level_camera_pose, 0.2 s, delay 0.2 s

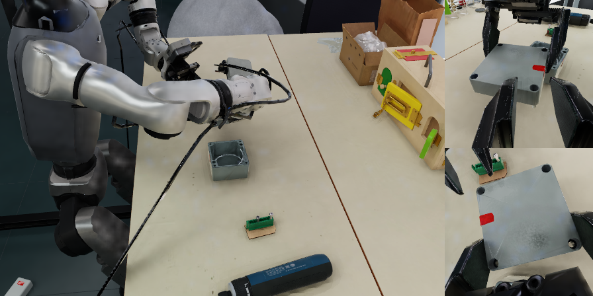R 6 505 712, -29 71 64, 92 2 40, 75. L -49 484 755, 62 18 -77, -78 0 -63, 27. Camera 580, 0 65 76, 100 -1 0
R502626428471571564592502540075 L488621439562518423422500437027

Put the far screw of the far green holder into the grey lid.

R502626428471571564592502540060 L484617447563532429425498433070
